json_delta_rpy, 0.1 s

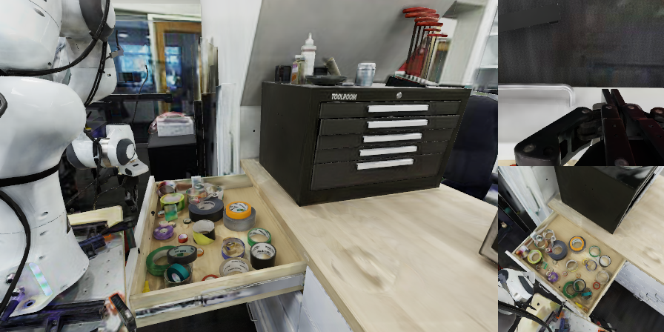R 171 422 -71, 1 1 -100, 20 98 1, 0. Camera 177 -537 448, 44 82 -36, 88 -47 2

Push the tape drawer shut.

{}
